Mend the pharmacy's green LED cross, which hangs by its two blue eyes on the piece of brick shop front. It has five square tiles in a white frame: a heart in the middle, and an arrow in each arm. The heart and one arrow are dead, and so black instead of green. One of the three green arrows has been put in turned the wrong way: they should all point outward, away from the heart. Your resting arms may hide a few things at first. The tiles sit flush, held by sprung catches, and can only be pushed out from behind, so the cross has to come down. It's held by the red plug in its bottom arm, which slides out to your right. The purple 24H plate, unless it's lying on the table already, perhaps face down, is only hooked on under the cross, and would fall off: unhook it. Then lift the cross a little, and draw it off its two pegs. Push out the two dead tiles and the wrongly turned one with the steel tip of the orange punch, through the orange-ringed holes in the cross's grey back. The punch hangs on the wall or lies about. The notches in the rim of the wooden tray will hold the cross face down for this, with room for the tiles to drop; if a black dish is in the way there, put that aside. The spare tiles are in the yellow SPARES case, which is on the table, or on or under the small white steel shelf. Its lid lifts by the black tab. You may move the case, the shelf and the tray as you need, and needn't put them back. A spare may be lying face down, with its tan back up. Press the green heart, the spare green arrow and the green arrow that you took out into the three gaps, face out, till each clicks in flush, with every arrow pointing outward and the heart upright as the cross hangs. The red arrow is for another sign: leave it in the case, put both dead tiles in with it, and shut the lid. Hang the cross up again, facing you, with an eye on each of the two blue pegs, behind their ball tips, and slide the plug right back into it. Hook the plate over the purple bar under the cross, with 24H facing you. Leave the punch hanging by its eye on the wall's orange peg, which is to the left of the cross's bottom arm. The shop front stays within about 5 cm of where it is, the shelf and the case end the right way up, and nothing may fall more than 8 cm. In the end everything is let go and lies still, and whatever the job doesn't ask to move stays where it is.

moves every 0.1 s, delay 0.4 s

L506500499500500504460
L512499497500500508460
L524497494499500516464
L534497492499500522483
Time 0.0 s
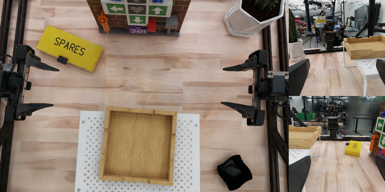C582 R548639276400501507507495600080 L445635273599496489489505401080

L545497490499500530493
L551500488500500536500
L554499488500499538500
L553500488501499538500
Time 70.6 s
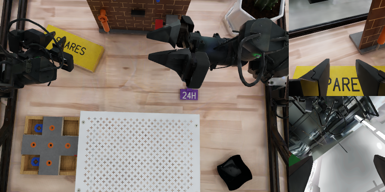C582 R500607290401489504504438421075 L436657319532552579593500462029

L507503518480501508500
L505503513486501506500
L504503510489500505500
L502502504494500503500
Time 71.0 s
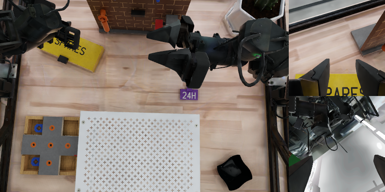C582 R500607290401489504504438421075 L440656328524580555593499462029

hold
L500500499500500500514
L500500499500500500512
L500500500500500500508
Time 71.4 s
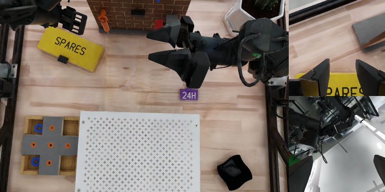C582 R500607290401489504504438421075 L442657332518589541593499462029

hold
hold
hold
hold
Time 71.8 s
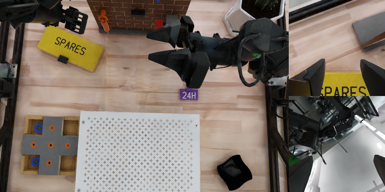C582 R500607290401489504504438421075 L442657332518589541592499462041

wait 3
L499494497
L498487494
L495478489
L494471486501500499500
L493478484507501497500
L492487483512501495500
L489501476521501492500
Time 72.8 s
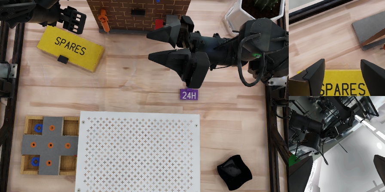C582 R500607290401489504504438421075 L441653330517589541592500462041

L486509469527501489500
L489511475523501491500
L492506483515501493500
L496503493507500497500
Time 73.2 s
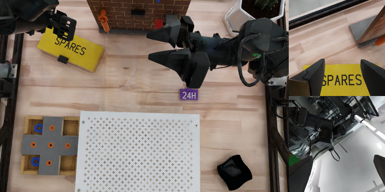C582 R500607290401489504504438421075 L438647322524580555591500460041

L499501498
hold
hold
hold
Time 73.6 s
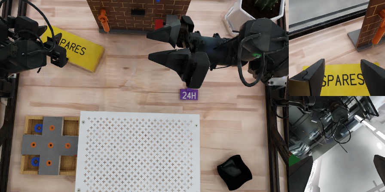C582 R500607290401489504504438421075 L434650315533561572591500458041

L498506496498500501500
L497511492495500502500
L492525481490499504500
L489536472486499506500
L487542469483499507500
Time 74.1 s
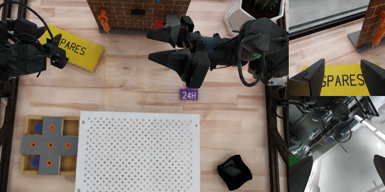C582 R500607290401489504504438421075 L434650315532561572591500459041

L487542469483499507500
L490531477488499505500
L493520485493499503500
L497509494497499502500
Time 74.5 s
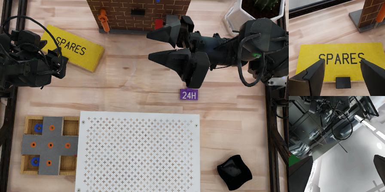C582 R500607290401489504504438421075 L430662305526575561592500460041

L499503498
hold
hold
hold
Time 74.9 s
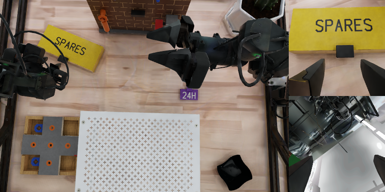C582 R500607290401489504504438421075 L427671298521583552592501461041

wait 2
L502504502499500500495
L505508503499500499495
L506513507
L508515508
L505516509
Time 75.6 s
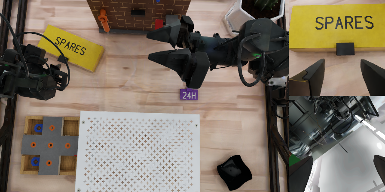C582 R500607290401489504504438421075 L427671299521583551592500462040

L504514508
L503511506
L502509505
L500506503499500500495
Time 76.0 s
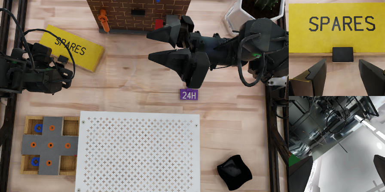C582 R500607290401489504504438421075 L429677302522583551592499462037

L500503501499500500495
L500500500500500500495
L500500500500500500495
L499500501500500500495
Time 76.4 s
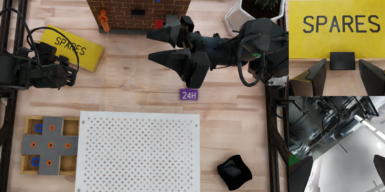C582 R500607290401489504504438421075 L430680304522584551592499462035

L500500500500500500495
L500500500500500500495
L500500500500500500495
L500500500500500500509
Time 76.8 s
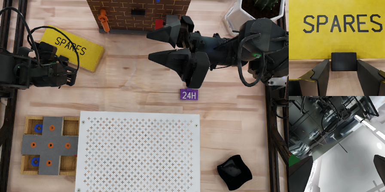C582 R500607290401489504504438421075 L430680304522584550592499462030

hold
hold
hold
hold
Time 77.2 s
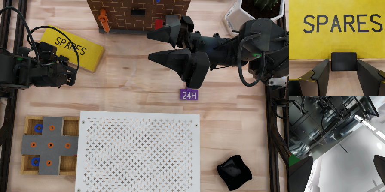C582 R500607290401489504504438421075 L430680304522584550592499461030

hold
L500494501503500499500
L500488502507500498500
L501480504511500496500
L502476506513499495500
L503474509515499494500
L504475511515500494500
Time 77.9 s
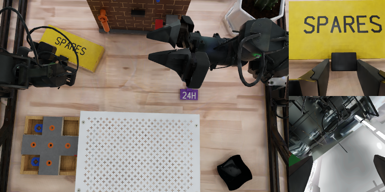C582 R500607290401489504504438421075 L430678304523581553592500461030

L505477514515500494500
L505479516514499495500
L506481518514499494500
L506482519515499494500
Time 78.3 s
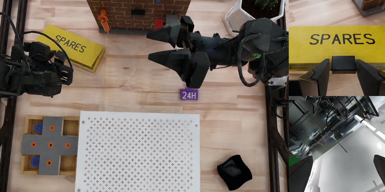C582 R500607290401489504504438421075 L432669307529568568592499461030

L505486517513500496500
L504490514510500497500
L502496507505500499500
L501498502
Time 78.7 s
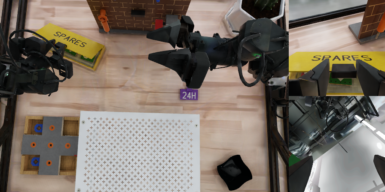C582 R500607290401489504504438421075 L435661314534550579592499461030

hold
hold
hold
hold
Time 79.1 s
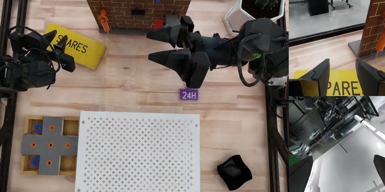C582 R500607290401489504504438421075 L436659318535542584592500461029

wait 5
L499504495497500500500
L498509489494500500500
L494519477490499501500
L490528468487499503500
L487533465489496504500
L485535467493495505500
